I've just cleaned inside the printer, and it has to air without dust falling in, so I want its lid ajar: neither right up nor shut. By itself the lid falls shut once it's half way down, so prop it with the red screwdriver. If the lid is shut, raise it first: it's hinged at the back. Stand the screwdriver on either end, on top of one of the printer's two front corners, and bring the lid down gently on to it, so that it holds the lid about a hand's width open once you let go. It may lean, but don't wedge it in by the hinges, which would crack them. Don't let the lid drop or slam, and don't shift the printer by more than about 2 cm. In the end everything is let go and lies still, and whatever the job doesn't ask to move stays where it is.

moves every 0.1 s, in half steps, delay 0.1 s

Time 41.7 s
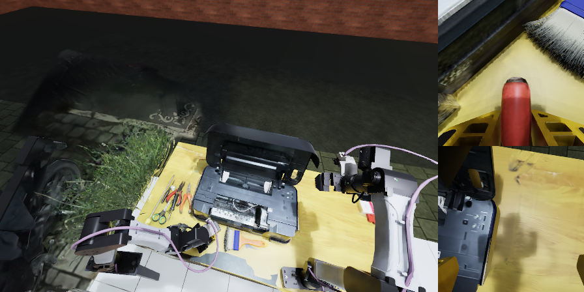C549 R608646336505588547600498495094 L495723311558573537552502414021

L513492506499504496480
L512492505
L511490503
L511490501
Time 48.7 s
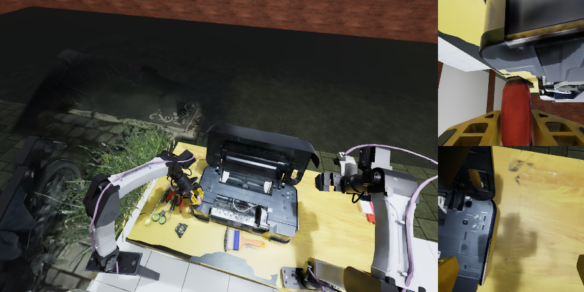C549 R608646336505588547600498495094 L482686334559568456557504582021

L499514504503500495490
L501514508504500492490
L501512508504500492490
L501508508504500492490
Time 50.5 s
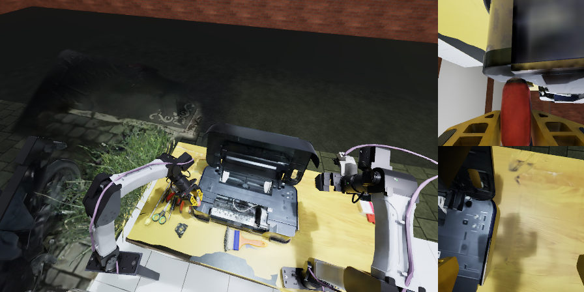C549 R608646336505588547600498495094 L481689334561565455556505583021

hold
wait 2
L500500500500500500514
L500500500500500500513
L500500500500500500512
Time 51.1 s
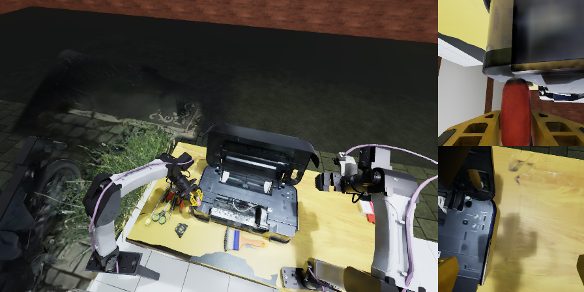C549 R608646336505588547600498495094 L481689334561565455556505583026

hold
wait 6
L492498507500500500510
L483498514500500500510
L461488529500500500514
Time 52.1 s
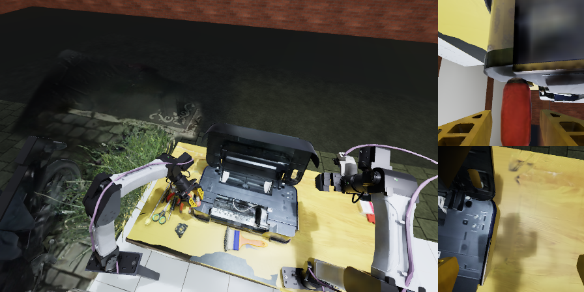C549 R608646336505588547600498495094 L480689334561565454556506583039

L445476545502500499509
L450472560511504490509
L462474563520508483505
L488486559530514476500
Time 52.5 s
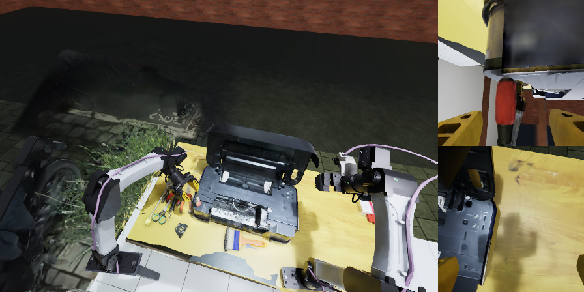C549 R608646336505588547600498495094 L473686343563565457554503584053

L506492557536516469500
L520492561541516465500
L527490569546516462500
L529486577552514460500
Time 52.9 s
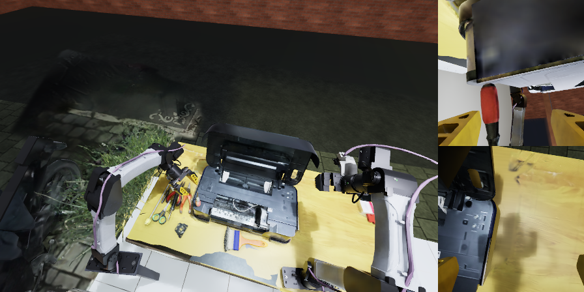C549 R608646336505588547600498495094 L473686350568563462558485580055

L530484579554514459500
L527480577556514459500
L528480579556514459500
L527476577557514461500
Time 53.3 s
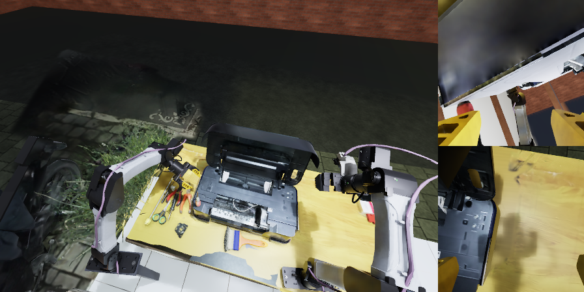C549 R608646336505588547600498495094 L476686360576558471558460571055

L527472577559514462500
L527468575561514461500
L524466574563514462500
L522464573563514462500
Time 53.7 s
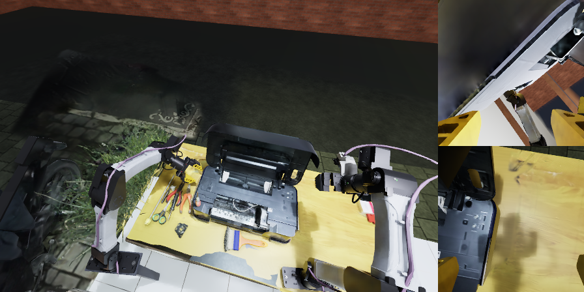C549 R608646336505588547600498495094 L478685368583552478554438557055

L522462573566514464500
L519460572566514464505
L517456570569514465505
L515454567569514465500
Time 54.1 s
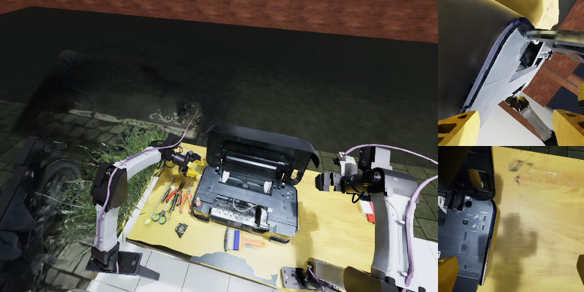C549 R608646336505588547600498495094 L480684376588545485547420537058

L513452565571514466500
L512450561572514468500
L509448560572514468500
L507448559572514468500
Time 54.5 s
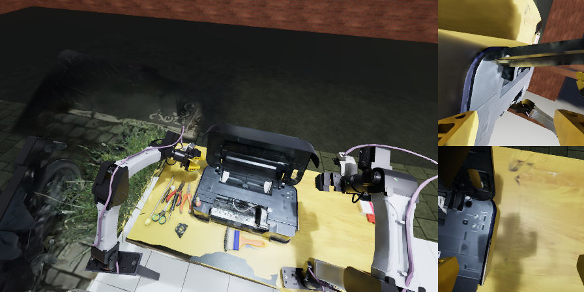C549 R608646336505588547600498495094 L481681383592537490538408514059

L505448555574512469500
L502448552575512471500
L502446550575512471500
L500448546575512471500
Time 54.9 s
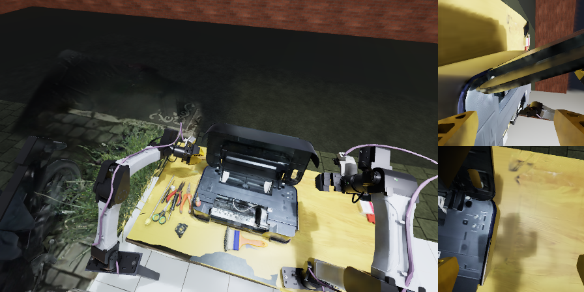C549 R608646336505588547600498495094 L481678389596528494527405488059

L498448545577512473500
L497446541578512475500
L494444540578510475500
L493442536580510474500
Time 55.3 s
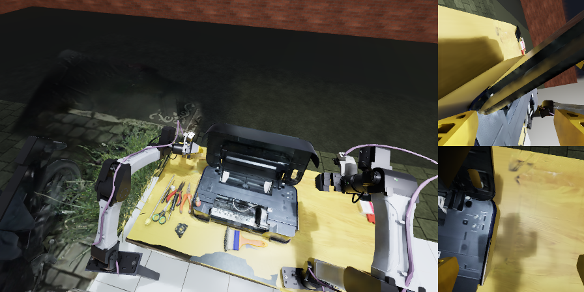C549 R608646336505588547600498495094 L481675394598520496517409463059

L492444534580510476500
L489446531580510476500
L488448529579508478500
L487450525579508478500
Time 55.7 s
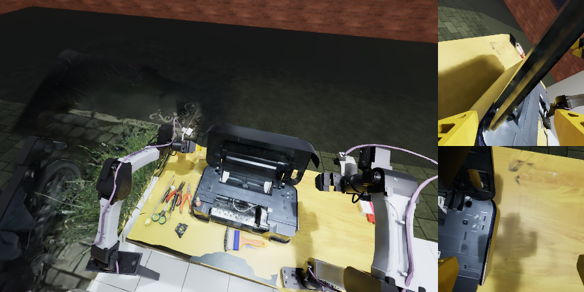C549 R608646336505588547600498495094 L479672398599513496508421439059

L485448524581508478500
L485450520580506480500
L485452518578506481500
L486456515570504483500
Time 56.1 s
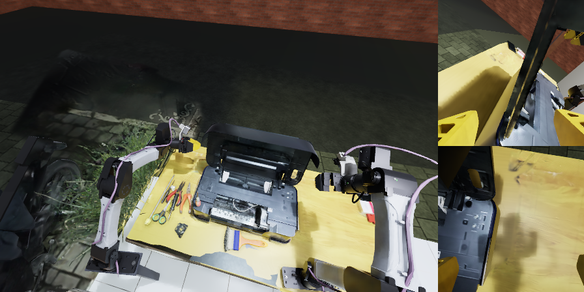C549 R608646336505588547600498495094 L477669401600506495500440420059

L487460513563504486500
L491466511549502488500
L494468508537500490505
L496472508529500493505
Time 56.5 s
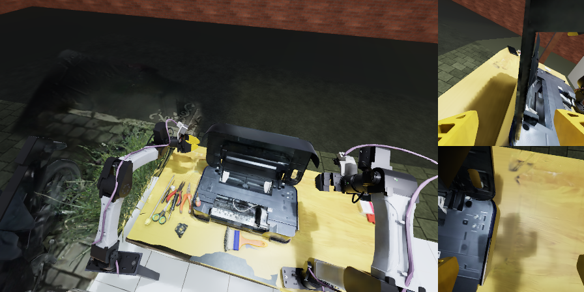C549 R608646336505588547600498495094 L476667401600503494496456410060

L496476508525500494500
L496478508522498495500
L497478509522498495500
L497480509517498494500
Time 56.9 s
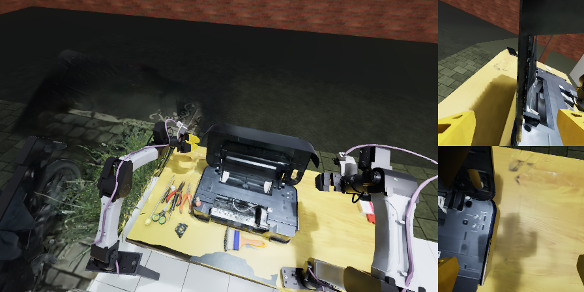C549 R608646336505588547600498495094 L476666401600502493494461408063

L496486508513498496500
L497494505508498498500
hold
hold
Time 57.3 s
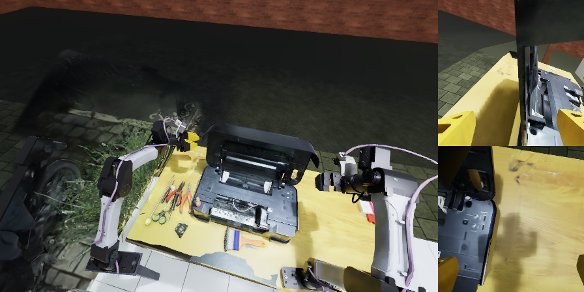C549 R608646336505588547600498495094 L476663403600500494494468405063

hold
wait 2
L521500501496508501500
L541496503496516501500
L562496497496522501489
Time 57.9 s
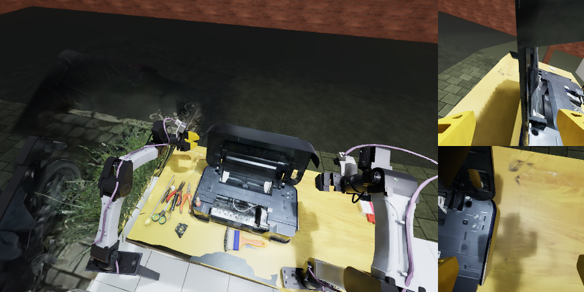C549 R608646336505588547600498495094 L476663404600500493494470405063

L572500483494526502489
L570504471490526503494
L560506470490522503490
L544506475491516505490
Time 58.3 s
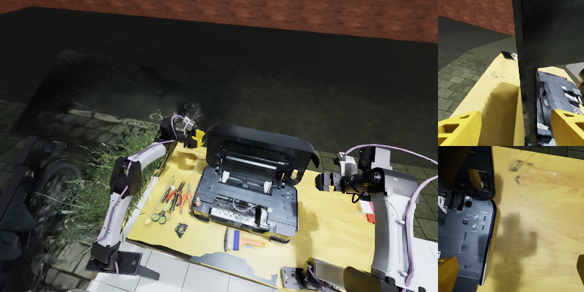C549 R608646336505588547600498495094 L486662404599500483484472405052

L534504481491512505494
L530504482493508504487
L528506482492508502487
L528508482494506502493
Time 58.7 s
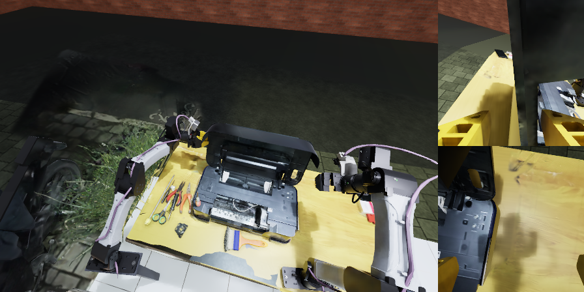C549 R608646336505588547600498495094 L490662403598500479480470407035

L527506485494506502500
L525502486496504501492
L525498486496502501492
L522498489
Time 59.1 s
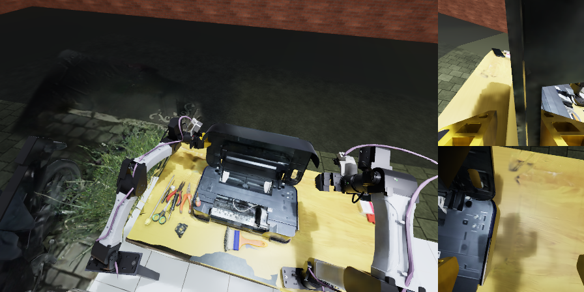C549 R608646336505588547600498495094 L493663401597500477479469407027

L518498490
L515498493
L511498494
L511498494
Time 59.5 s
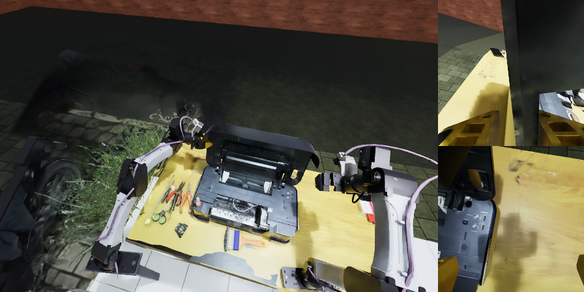C549 R608646336505588547600498495094 L494663400597500477478469408025

L511498494
L509498495
L507498496
hold
hold
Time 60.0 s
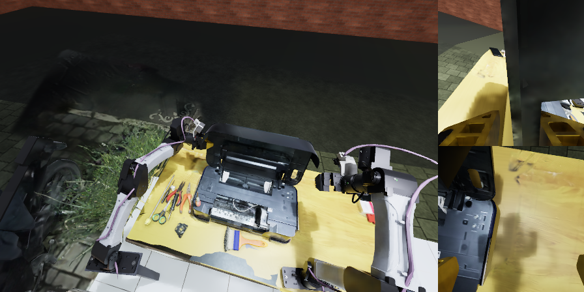C549 R608646336505588547600498495094 L496663400597501476478467408025

hold
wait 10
L496494493510500497500
L493490484518500496500
L489486468531500492500
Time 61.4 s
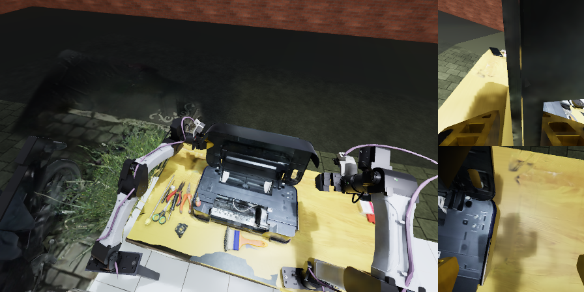C549 R608646336505588547600498495094 L496664400597501477478467408024

L485474454542500488500
L484456444554502485500
L484444438563502481500
L482444424568510482500
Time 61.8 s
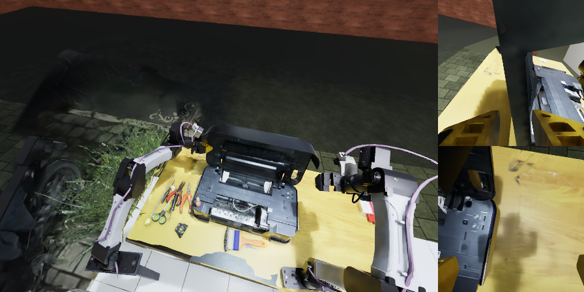C549 R608646336505588547600498495094 L494667397598502481482478404024

L480446418570512481500
L479454416570514481500
L481460416570512481500
R503496510 L479464410572516481500
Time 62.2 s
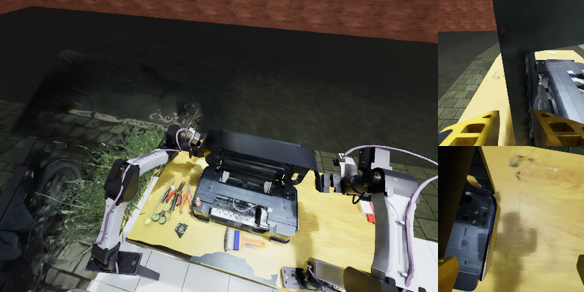C549 R608647334504590544600498496094 L492665391599503485485503401025

R506490523510502499500 L476468401570522481500
R509486533516502497500 L477474392570528481500
R509482539518504498500 L479478383570534483500
R512480544520504498500 L481484378570536483500
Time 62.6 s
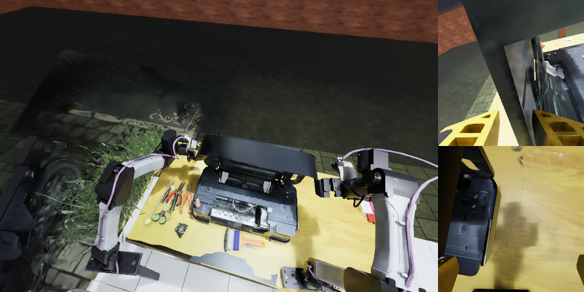C549 R607648330503592539600498497094 L489665387600503494493528404025

R512478549522504497500 L484492373571540485495
R514478554524506496500 L485500370573540485494
R515476558527506498500 L489508369577542483494
R517474566529508499500 L491520368581542484505
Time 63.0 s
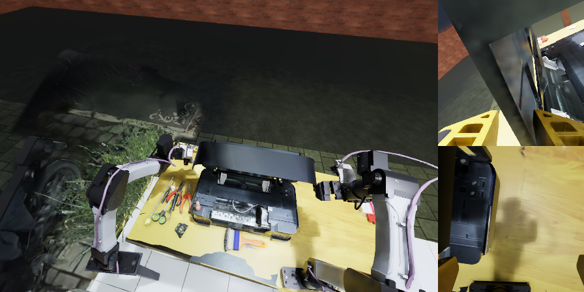C549 R606649327502594535600498500094 L486665381600503496495547412026

R517474572531510498500 L493530370585542485500
R516472581535512499500 L496538371587544484500
R517468589540512500500 L499546374586544487500
R512474570530508503500 L504540402566536489500
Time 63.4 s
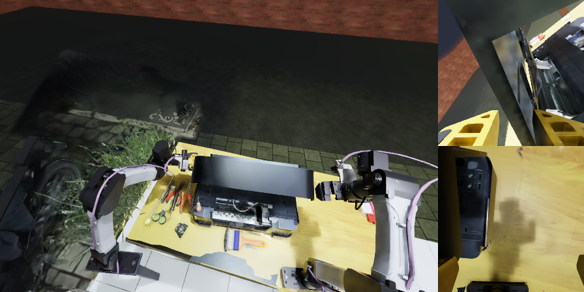C549 R607648330504592539600496498094 L484667372599501490492569428024

R504488530513504502500 L504530436547522491514
R504484537517504501500 L503534432546522491496
R504482539517502501500 L503532432534522493494
R506484538517504501500 L502536428525526498500
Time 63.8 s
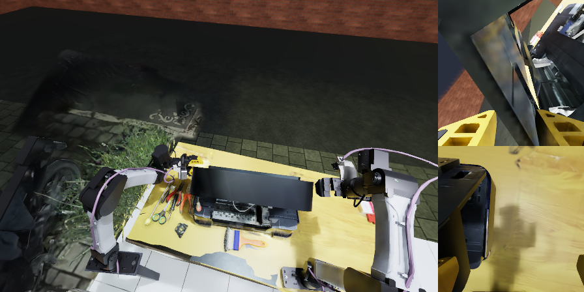C549 R608648331504592540600497497094 L484669369599500489494584446030

R508480544519504500500 L501542426527526498500
R507478548523504499500 L501544426531526498504
R509476552525504500500 L499544425535526497500
R510474558527504500500 L499546425529528499505
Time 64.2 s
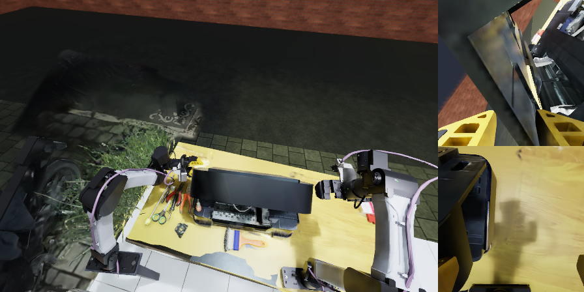C549 R607649329504593536600497497094 L484669369600499490496588453032

R510474558527504500500 L499548420515530501500
R508474558527502500500 L499550418511532503506
R508474558527502500500 L499552414506534504505
R508474558527502500500 L499552414502536506500
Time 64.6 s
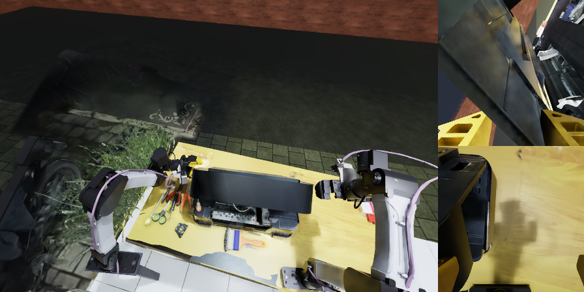C549 R607649329504593536600497497094 L483670369600499493499593463040

R508474558527502500500 L500548416498536507500
R508474558527502500500 L499550414496538508500
R508474558527502500500 L501550413494538508500
R508474558527502500500 L501550413494538508500
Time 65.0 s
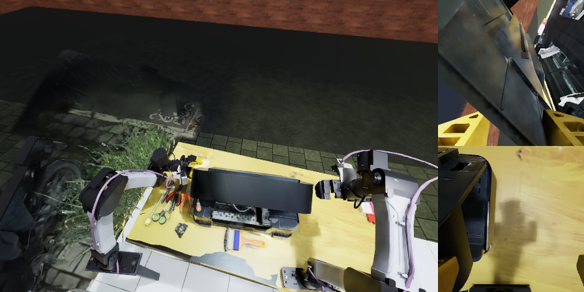C549 R607649329503593536600497497094 L483670369600498494500594466041

R508474558527502500500 L501550413492538509500
R508474558527502500500 L501550413492538509500
R508474558527502500500 L501550413492538509500
R508474558527502500500 L500542422482536508500
R508474558527502500500 L500534430470532510500
R508474558527502500500 L501526439459530511500
R508474558527502500500 L502518449453526511500
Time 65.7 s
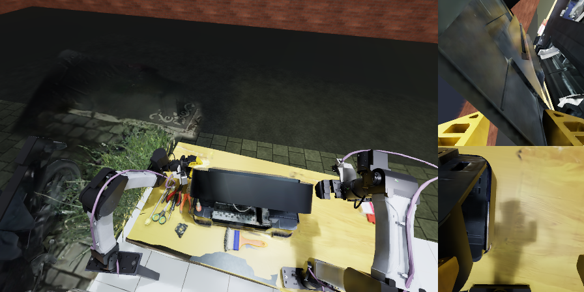C549 R607649329503593537600497497094 L483670369600498494499593462041

R508476556527502498500 L501512458451524512500
R507476554525502498500 L502504468449520512500
R507478548523502499500 L501498477449516512500
R509482541518504498500 L501492483449512510500
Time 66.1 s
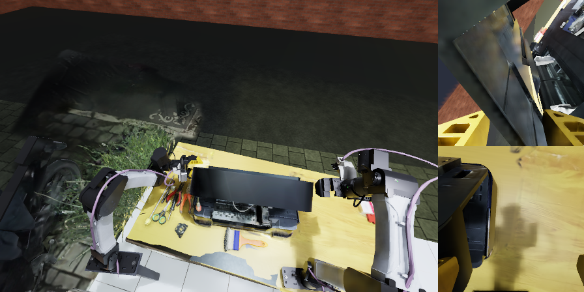C549 R607648331503591541600498497094 L483670369600499492496584446041

R509486535515502499500 L499486492451506510500
R507488527512502498500 L497478499453502509500
R506492519508502498500 L499468498448502509489
R503494510 L499456496446502507489
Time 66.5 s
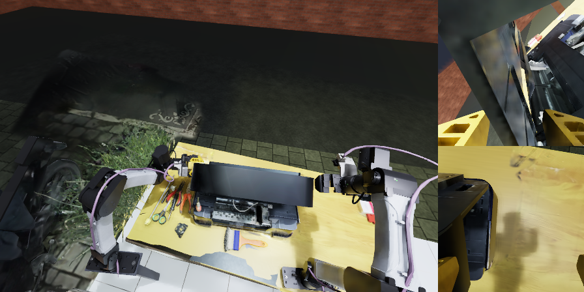C549 R608646336504589546600498496094 L484669369600501491493570429039

L500454494451502505488
R503500497 L499458492459502505493
R502500493 L499468492474502504500
R501500491 L499480490484502503500
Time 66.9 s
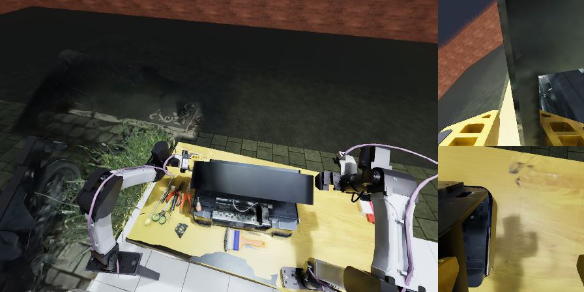C549 R608646337504587548600498495094 L484664370600501491492554416025

R499500492 L498486488490502501500
R499500492 L498486488494502500500
R499502492 L498484488
R497502490 L498484488
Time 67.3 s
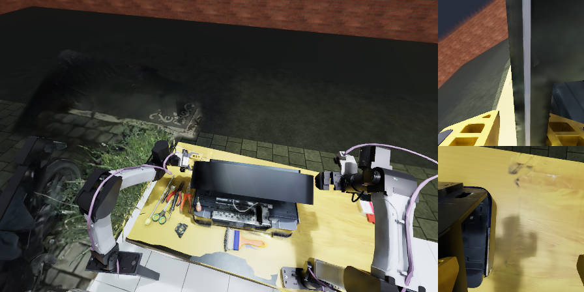C549 R609645337505587549600498495094 L485664370600502491491549413024

R498502492 L498486488
R498502492 L499492490
R498504492 L498500494
R498506492 L499504496
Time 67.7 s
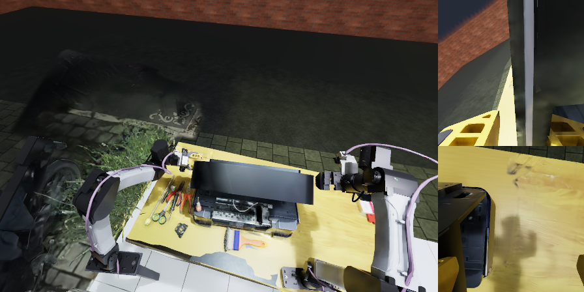C549 R609645337506587549600497494094 L484661369600501490491549413024

R498506492 L499508498
R498506492 L499506498
R498506492 L499506498
R498506492 L499504498
R496504495
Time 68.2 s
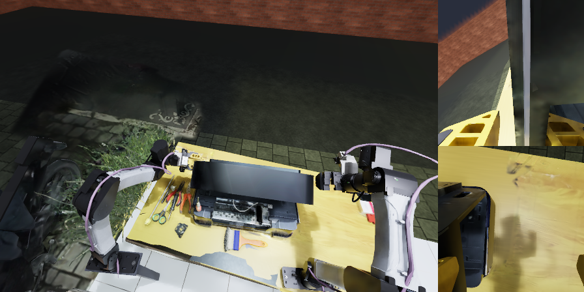C549 R609645337506587548600497494094 L484661369600501490491549413024

R496504495
R499502496
hold
hold
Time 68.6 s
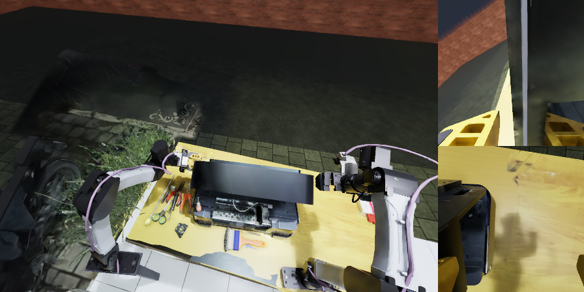C549 R609646336505588547600497494094 L484662369599501490491548413024

hold
hold
R520502498500498500479
R541502495500498500479
R560510510497500503460
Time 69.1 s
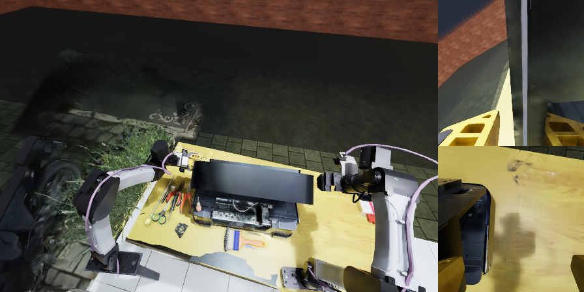C549 R610646336506588547600497494080 L484662369599501490491548413024

R568520528493500504463
R549520534493498504476
R530522547493498504471
R512518551497500503475
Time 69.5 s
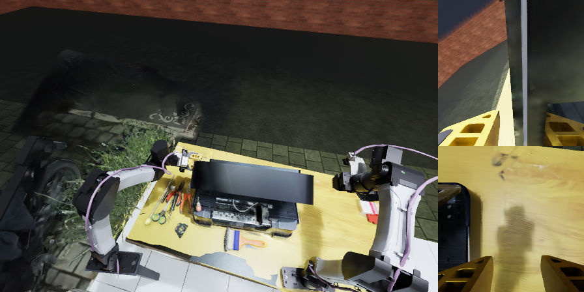C549 R620650338505591541600498491032 L484662369599501490491549413024

R510516558499502503487
R509516554498504501500
R508508544
R508504537502506499486
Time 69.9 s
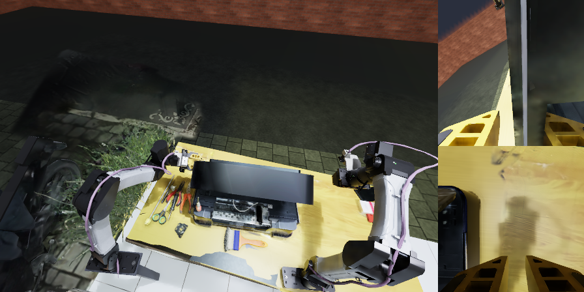C549 R622655344503593537600500491013 L484662369599501490491549413024

R509502533502506499486
R509504533502506499500
R507506534499506498500
R506504532501506497500
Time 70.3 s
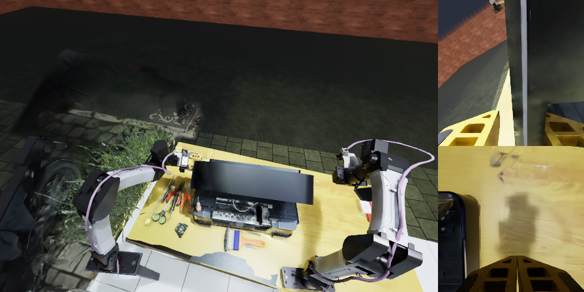C549 R622656347503593536600501490000 L484662369599501490491549413024

R506504530501506497500
R507504529501506497500
R506502525
R507498521
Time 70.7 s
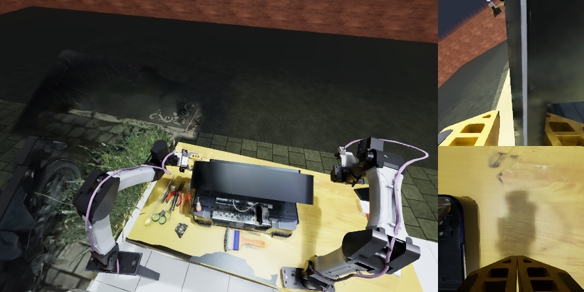C549 R622658349504594534599500489000 L484662369599501490491549413024

R506494517
R505494515
R505494515
R505494515
R502496514
